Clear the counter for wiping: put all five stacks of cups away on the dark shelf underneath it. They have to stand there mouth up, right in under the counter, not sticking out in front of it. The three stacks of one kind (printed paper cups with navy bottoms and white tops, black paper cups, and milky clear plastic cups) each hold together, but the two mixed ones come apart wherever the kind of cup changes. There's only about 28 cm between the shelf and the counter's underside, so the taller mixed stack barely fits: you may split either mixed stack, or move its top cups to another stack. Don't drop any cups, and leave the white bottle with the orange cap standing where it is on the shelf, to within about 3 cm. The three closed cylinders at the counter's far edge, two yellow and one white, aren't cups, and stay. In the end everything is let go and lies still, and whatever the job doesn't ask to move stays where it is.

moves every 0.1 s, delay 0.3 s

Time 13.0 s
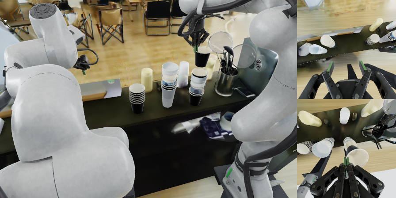C539 R561636515509600499598491517005e598556404 L424625445492588547598500518090e468581301

R500550505
R499540507
R499533508
R499526509
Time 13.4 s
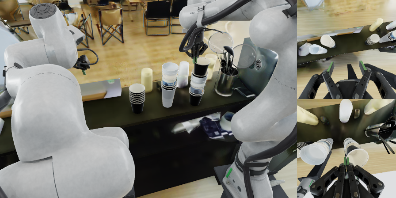C539 R562651514508600499598492518005e598556405 L424625445492588547598500518090e468581301

R499522509
R499516509
R499511509
R500508508
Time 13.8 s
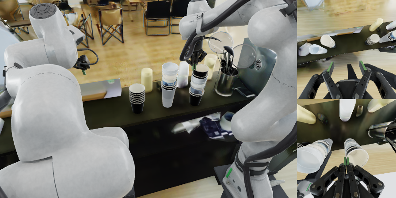C539 R562659514508600499598493519005e598557407 L424625445492588547598500518090e468581301

R500506508
R500506507
R500504507
R500504506
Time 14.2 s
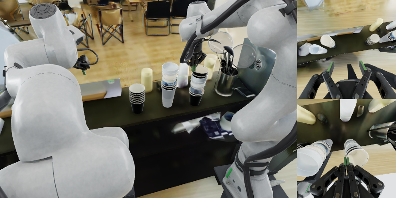C539 R561660514507600500598493519005e597557408 L424625445492588547598500518090e468581301

R500504506
R500504506
R500504506
R500504506
R500504505
R499502503
R499501502
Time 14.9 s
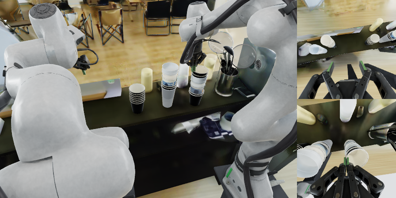C539 R562661515508600501598492519005e597557408 L424625445492588547598500518090e468581301

hold
hold
R499498500
R498498500
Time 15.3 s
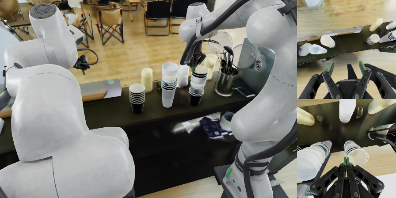C539 R562662516508600502598492519005e597557409 L424625445492588547598500518090e468581301

R499499500
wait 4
R499499500500501500524
R499499500500501500524
R499499500500500500523
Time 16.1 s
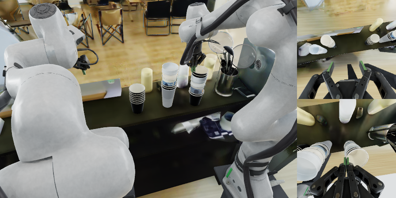C539 R562662516508600502598491519005e597557409 L424625445492588547598500518090e468581301

R500499500500500500513
hold
hold
hold
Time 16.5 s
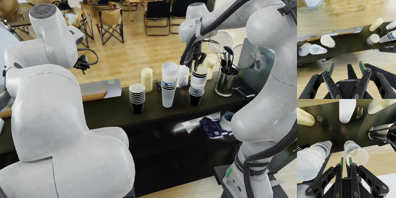C539 R561662516508600502598491518029e597557409 L424625445492588547598500518090e468581301

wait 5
R500490500
R500482500
R500468499
R501457495
R502456488498498498500
R501460481497496497500
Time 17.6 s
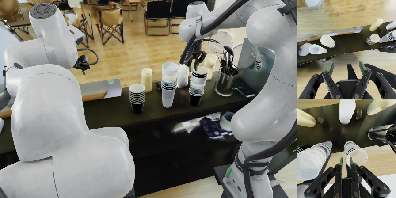C539 R561659517508600503598492518029e597557408 L424625445492588547598500518090e468581301

R501471473497488493511
R502480468496481489511
R503489460495475485519
R504495453495472483511
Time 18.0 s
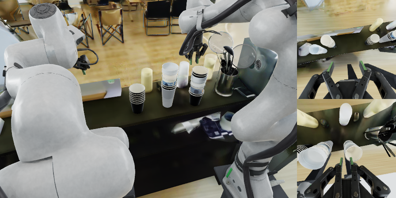C539 R561648515511599504597489520032e597556404 L424625445492588547598500518090e468581301

R506499448495471482520
R508500446496470482511
R509502447496469482521
R510503449496469481513
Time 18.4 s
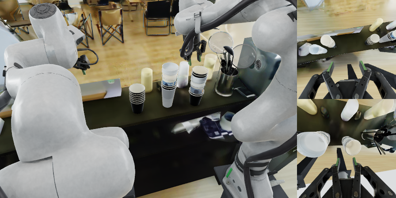C539 R560646506525597505586475544051e597555398 L424625445492588547598500518090e468581301

R511506452496470481521
R511508456496470481514
R511512461495470481517
R510515466495470481511
